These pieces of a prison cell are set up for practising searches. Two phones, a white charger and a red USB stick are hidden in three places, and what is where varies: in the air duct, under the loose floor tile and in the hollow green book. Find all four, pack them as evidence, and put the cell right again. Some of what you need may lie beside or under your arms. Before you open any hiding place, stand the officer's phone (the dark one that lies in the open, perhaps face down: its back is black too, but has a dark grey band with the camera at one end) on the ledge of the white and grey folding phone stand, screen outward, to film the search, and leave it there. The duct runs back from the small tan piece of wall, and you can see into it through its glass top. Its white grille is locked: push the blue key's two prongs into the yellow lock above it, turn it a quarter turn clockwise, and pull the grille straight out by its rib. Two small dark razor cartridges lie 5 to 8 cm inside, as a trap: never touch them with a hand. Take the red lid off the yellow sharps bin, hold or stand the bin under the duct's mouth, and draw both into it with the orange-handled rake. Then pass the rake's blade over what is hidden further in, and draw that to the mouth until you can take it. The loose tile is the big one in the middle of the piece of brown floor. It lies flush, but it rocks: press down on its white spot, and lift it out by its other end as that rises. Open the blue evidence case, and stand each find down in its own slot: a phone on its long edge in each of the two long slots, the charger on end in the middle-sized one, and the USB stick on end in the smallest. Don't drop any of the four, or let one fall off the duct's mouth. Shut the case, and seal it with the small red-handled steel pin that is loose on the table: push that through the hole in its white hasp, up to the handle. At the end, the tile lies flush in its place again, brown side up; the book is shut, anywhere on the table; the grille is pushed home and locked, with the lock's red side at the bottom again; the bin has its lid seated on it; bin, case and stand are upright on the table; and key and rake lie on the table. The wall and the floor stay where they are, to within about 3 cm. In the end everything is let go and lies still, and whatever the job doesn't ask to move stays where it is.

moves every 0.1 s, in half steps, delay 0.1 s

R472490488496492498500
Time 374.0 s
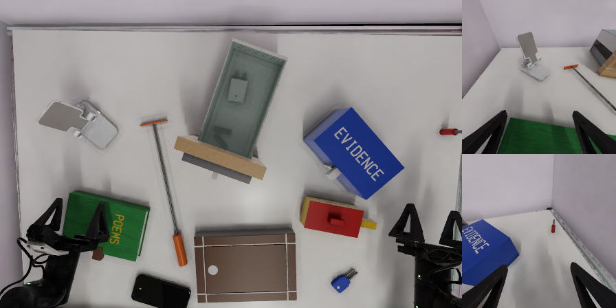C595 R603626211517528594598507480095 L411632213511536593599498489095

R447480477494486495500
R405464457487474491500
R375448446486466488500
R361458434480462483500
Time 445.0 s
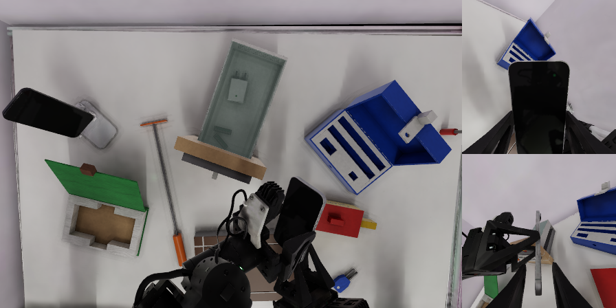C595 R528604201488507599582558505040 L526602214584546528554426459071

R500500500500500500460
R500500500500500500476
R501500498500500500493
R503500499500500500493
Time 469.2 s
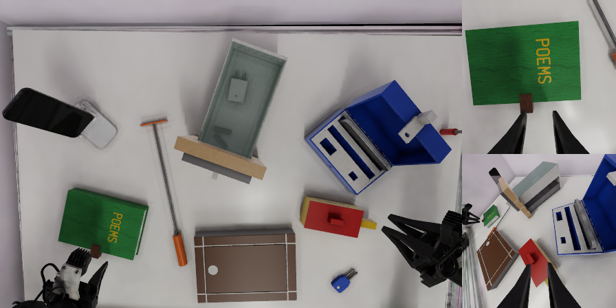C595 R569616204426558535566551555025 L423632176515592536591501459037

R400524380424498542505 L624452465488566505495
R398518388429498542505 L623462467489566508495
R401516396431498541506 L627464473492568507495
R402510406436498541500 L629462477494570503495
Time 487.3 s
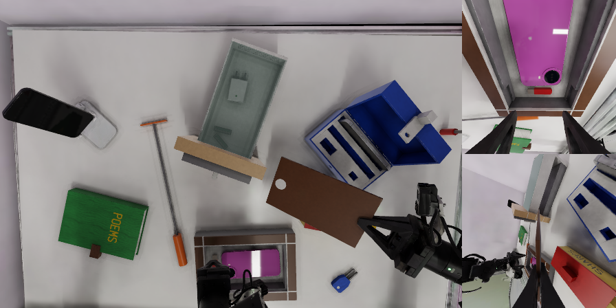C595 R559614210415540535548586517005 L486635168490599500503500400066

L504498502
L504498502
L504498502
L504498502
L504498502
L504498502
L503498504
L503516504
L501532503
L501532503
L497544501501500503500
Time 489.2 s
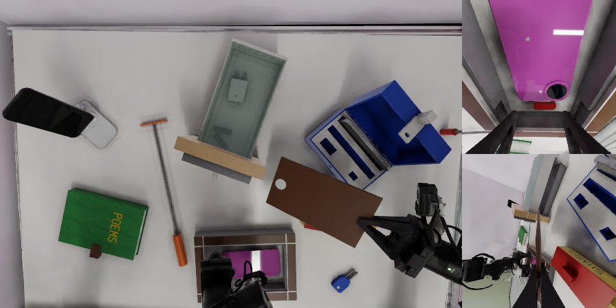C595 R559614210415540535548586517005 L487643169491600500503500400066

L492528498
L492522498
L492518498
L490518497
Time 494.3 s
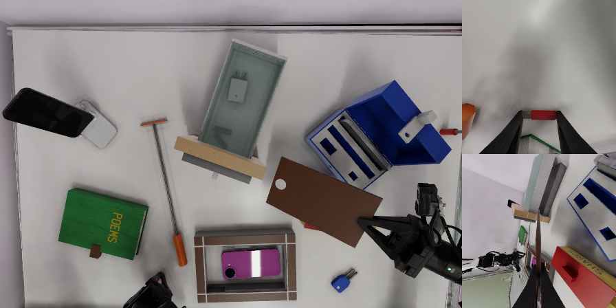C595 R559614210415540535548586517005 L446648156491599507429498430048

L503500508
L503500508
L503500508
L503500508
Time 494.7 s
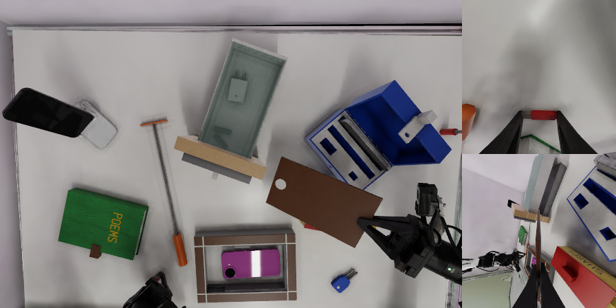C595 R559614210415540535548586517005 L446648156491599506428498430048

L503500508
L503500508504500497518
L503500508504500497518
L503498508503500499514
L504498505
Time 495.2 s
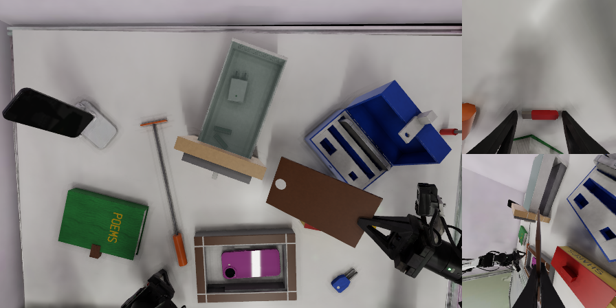C595 R559614210415540535548586517005 L447648157493599508428500430064

hold
hold
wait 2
L500466500
L500436500
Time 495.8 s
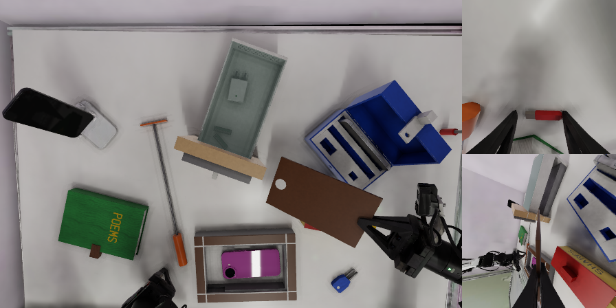C595 R559614210415540535548586517005 L447648158493599508428501430064

L535402507499486497500
L570378512498470495500
L610388514497450494507
L627414507491436495507
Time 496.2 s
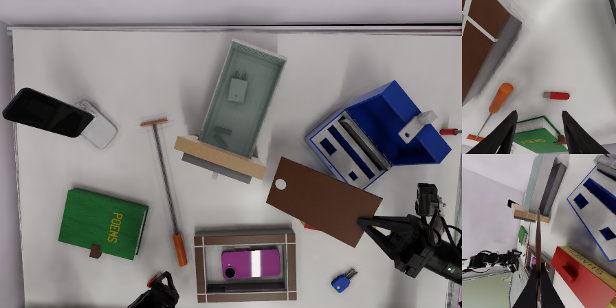C595 R559614210415540535548586517005 L458632164498599513435508425066

L628456497484426501510
L627474494479418501505
L632478497481416497507
L637480497483416493500
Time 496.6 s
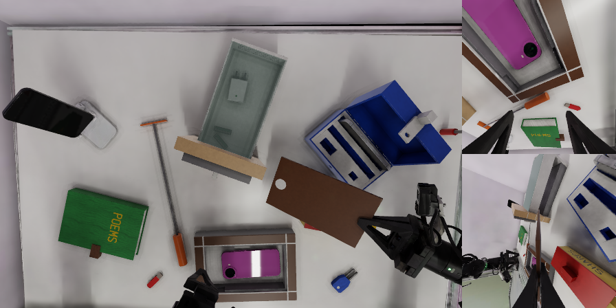C595 R559614210415540535548586517005 L482626169498600509461508408076

L623494494484422496506
L608506488484428496500
L575524482484442501500
L550534478486454502500
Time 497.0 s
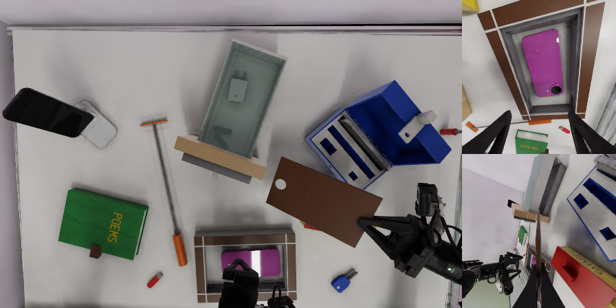C595 R559614210415540535548586517005 L503628173501600507493507400082

L522534475487468502500
L510530476488480501500
L507514479492488498500
L507506479493492496500
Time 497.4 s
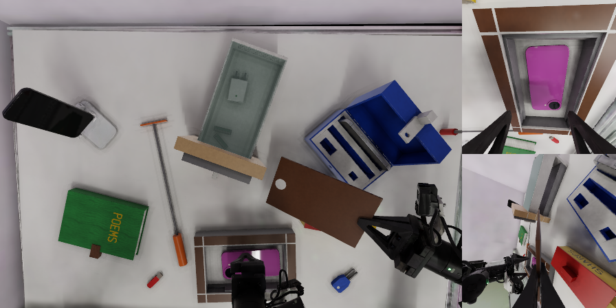C595 R559614210415540535548586517005 L505633172498600504504504400082

L506506480492494498500
L507502481493496496500
L509498482493496496500
L509498482496496495500
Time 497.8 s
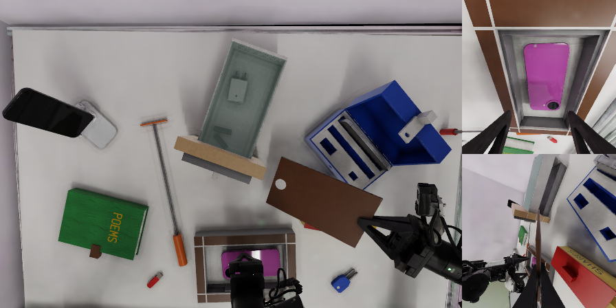C595 R559614210415540535548586517005 L504633171498600503505503400082

L508498484495496497500
L506498488
L504498493
L503498499
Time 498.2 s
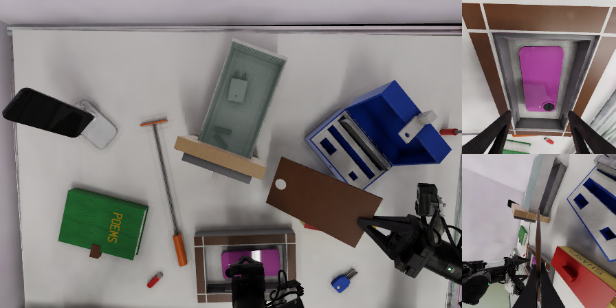C595 R559614210415540535548586517005 L505634169499600500507500400082

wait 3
L501498503
L501498503
L501498503
hold
hold
L501520503
L504536502
L502550501
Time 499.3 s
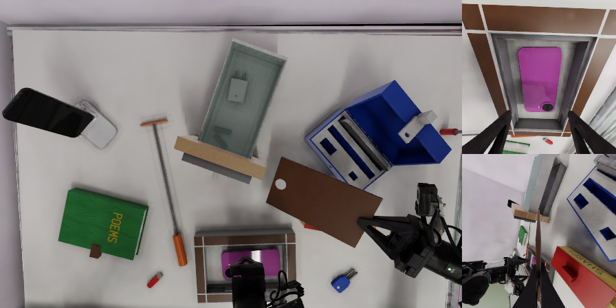C595 R559614210415540535548586517005 L506634170500600501507501400082

L496548498
L495548497
L496546498
L494546499
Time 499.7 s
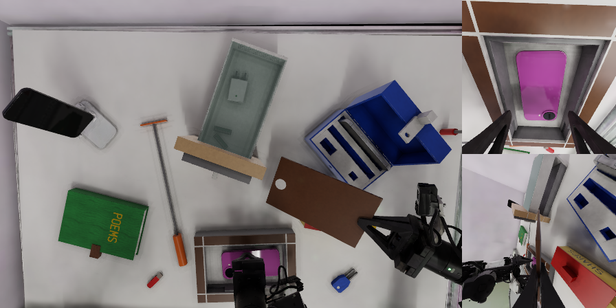C595 R559614210415540535548586517005 L506639170501600501507501400082

L493544496
L490542497
L490540497
L490540497
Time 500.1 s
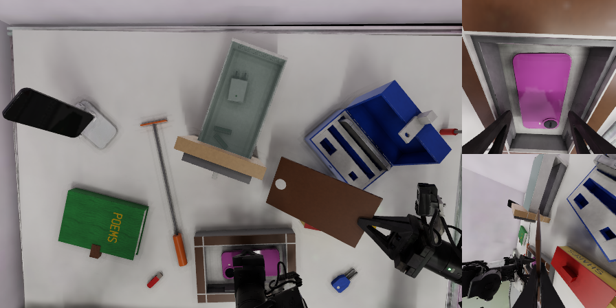C595 R559614210415540535548586517005 L507642170501600501507501400082

L490538497
L488534496
L488528496
L487522495
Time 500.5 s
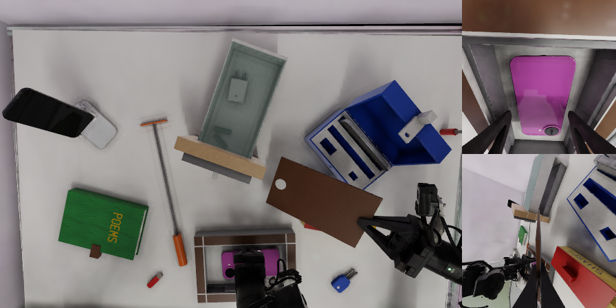C595 R559614210415540535548586517005 L507644170502600501507501400082

L485522494
L485522494
L485520494
L488516496
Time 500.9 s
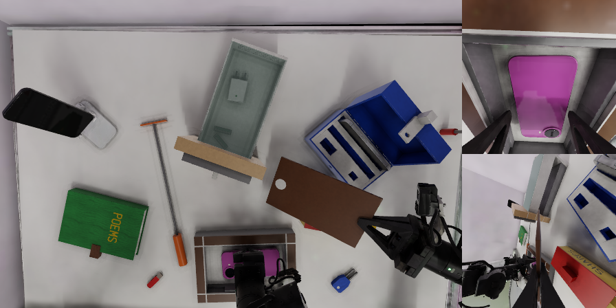C595 R559614210415540535548586517005 L506646170501600501507501400082

L492510498
L496506498
L496504498
L499500502
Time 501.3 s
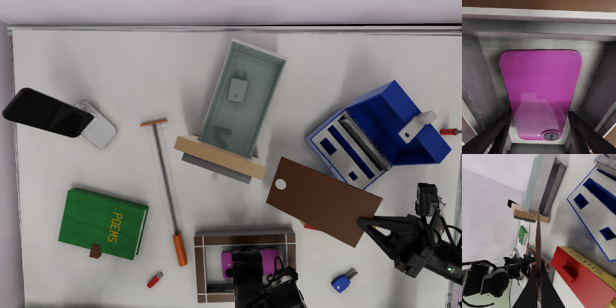C595 R559614210415540535548586517005 L506647169499600500507500400082

L500500500
hold
hold
L502498501501500498477
L502498501501500498477
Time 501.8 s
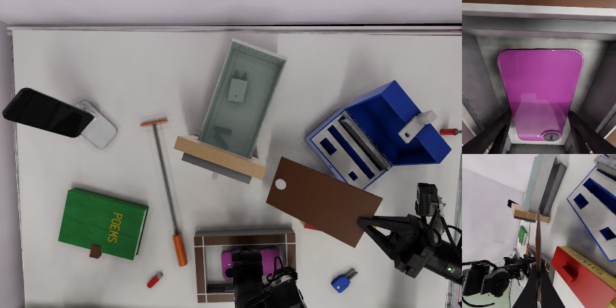C595 R559614210415540535548586517005 L506647169499600500507500400075

L502498501501502498484
L500498500501500498489
L500498500501500498489
L500498500501500498489
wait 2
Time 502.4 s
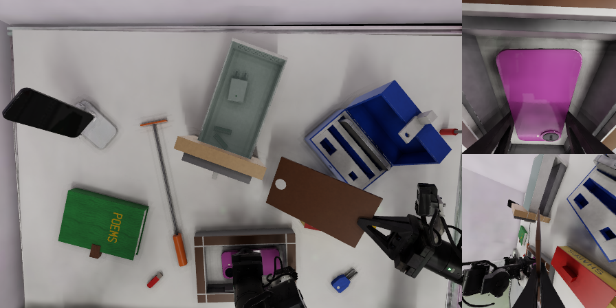C595 R559614210415540535548586517005 L506647169499600500507500400070

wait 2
L500484500
L500468500
L500452500
L502436501
R505488473497494501496 L497400505502498496490
R511474445495490502496 L493368510504496493490
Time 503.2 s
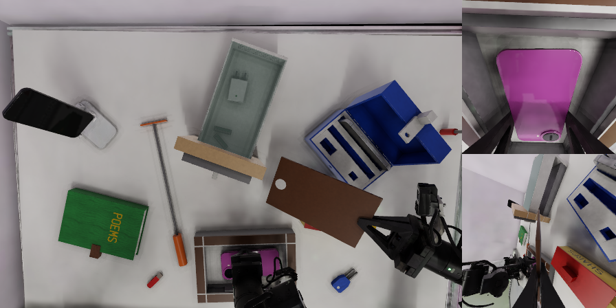C595 R559614210415540535548586517005 L505645169499600500507500400070

R491466401490480506496 L457344523510480485490
R467460364487470511496 L420324537516466477490
R430480349482464513496 L385314539523454469490
R403500348475462514496 L373314553529444461490
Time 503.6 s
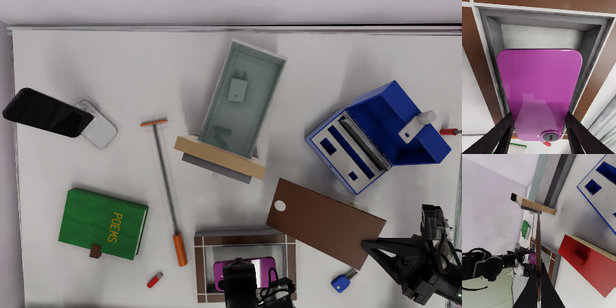C595 R556608196412539527545587520005 L496630169501600501515501401070

R384518363473464513496 L381350546532446460490
R383526383473470513496 L394386535528448463490
R392522417483482511496 L414422523526456468490
R398516445490490511496 L426438520522462471490
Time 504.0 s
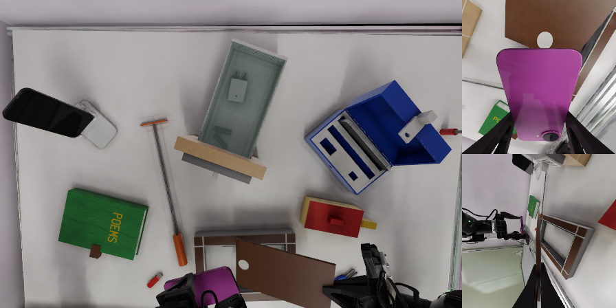C595 R537612173407537502537591516005 L475613172512598514539508408070

R423520476496498507496 L450448522520470474490
R443530497497504505496 L466450523519474476490
R470542514499508502496 L487456525517482480490
R487546516500510500496 L500462522515488485490
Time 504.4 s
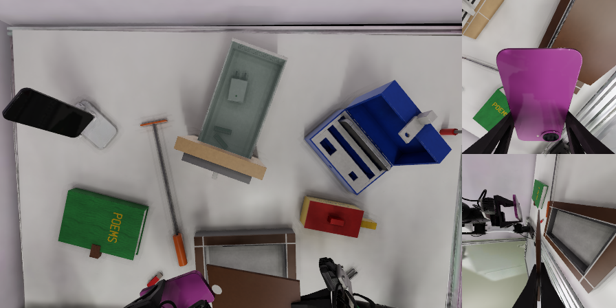C595 R527615168406534497534593515005 L467611172516597520550510414070

R496530516502508501496 L504464522512490486490
R497516514504506500496 L507464522511492488490
R498508512 L505466521511492488490
R499510511 L503466520510494489490
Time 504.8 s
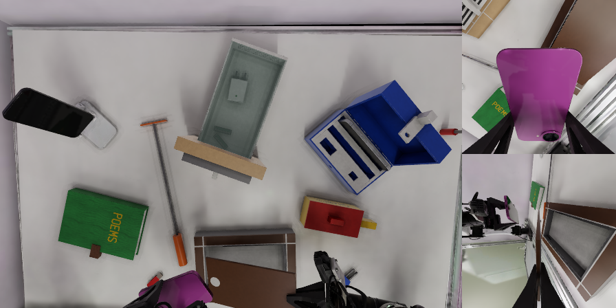C595 R526618169406534499533593515005 L467610173517596521551510415070

R500510509 L504466518510494489490
R500510509 L504470513509496491490
R499510506 L507478508505498494490
R500510504 L508486506
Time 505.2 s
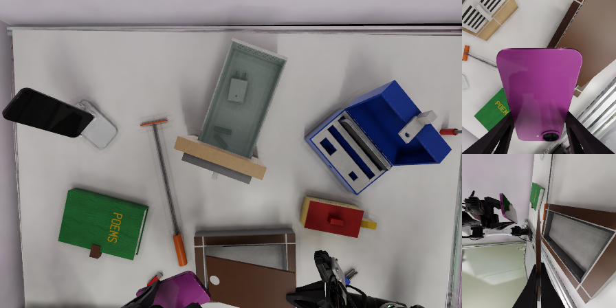C595 R526618169406534500534593515005 L467607174520595525554511416070

R501506503 L506492505
L505498503
hold
L500504500
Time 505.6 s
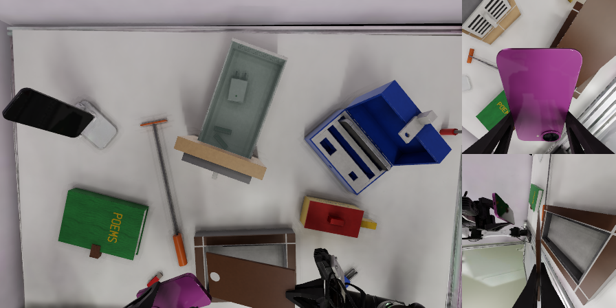C595 R526619170406535501534593515005 L468606175521594526554511417070

L500504500
L500504500
L500504500
L500504500
L500506500
L500506500
L501506498
R500510500 L501506498
R500520500 L501506498
R499526502 L501504498
R497524501
R496516503
R497510505504500505496
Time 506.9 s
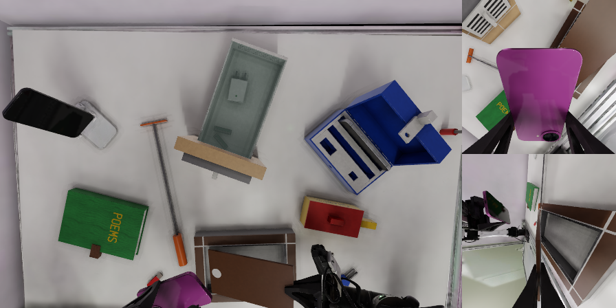C595 R527624169407536500536593513005 L468606175521594526554511417070

R497510505504500505496
R498512504
R496508503
R496500503
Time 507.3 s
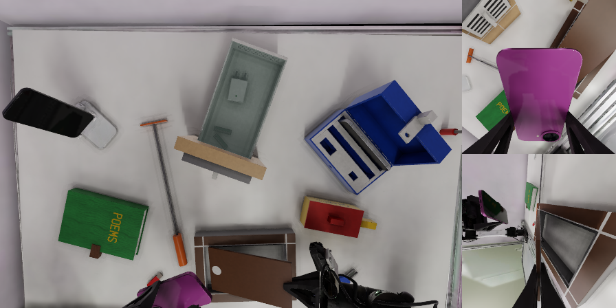C595 R527627169406535500535593514005 L468606175521594526554511417070

R498496504
R498494504504494502496
R499496502502490501496
R497496501502484501496
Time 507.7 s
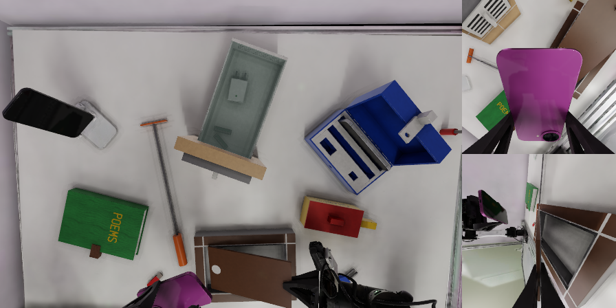C595 R526627169406535500535593515005 L468606175521594526554511417070

R497494501501480503496
R497494501501484503496
R501494498499488502496
R500494496499490502496
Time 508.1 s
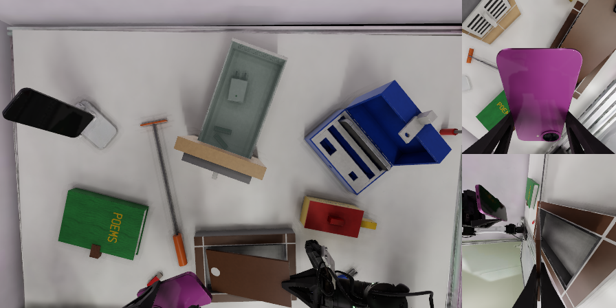C595 R526627170406535496533592519005 L468606175521594526554511417070

R500494496497492501496
R500494496497492501496
R501496494495494502496
R501496494495494502496
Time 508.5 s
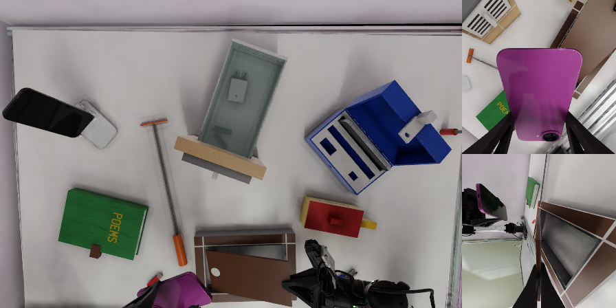C595 R526627170407535495534592520005 L468606175521594526554511417070

R499498493496496503496
R497498492
R497498492
R498498495
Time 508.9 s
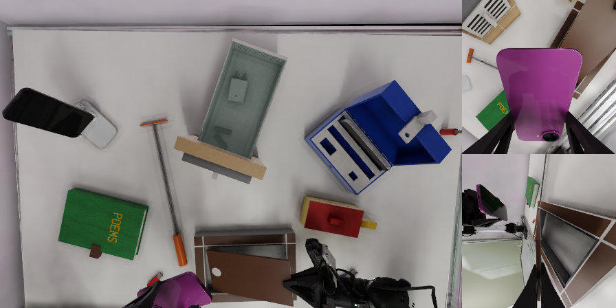C595 R526627171407535494533592519005 L468606175521594526554511417070

R498498495
R498498495
R500500496493500501496
R500504496487502500496
R502506496482504500496
R504510497478506500496
R505510496475506500496
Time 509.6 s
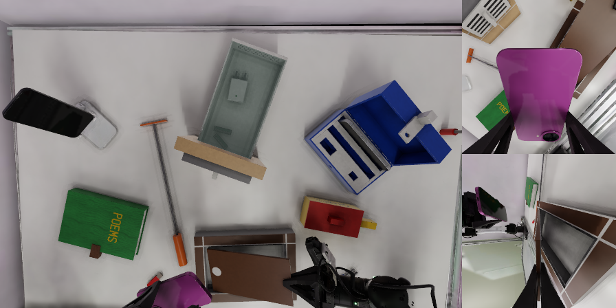C595 R527627171407535494534593514005 L468606175521594526554511417070

R505510496473508500496
R503508495479506501496
R503504495487504500496
R497506494493504501496
